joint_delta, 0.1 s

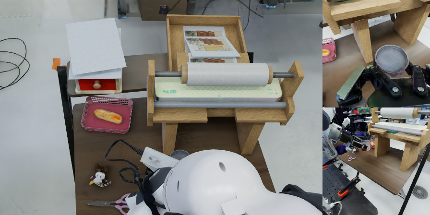R joints 20 22 -4 -138 -122 139 -22, 547 68 149, 73 -35 -59, -43 -90 2, 64. Camera 136 190 1093, 54 -7 -84, -4 -100 6

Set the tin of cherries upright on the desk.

R453585478553396498587460
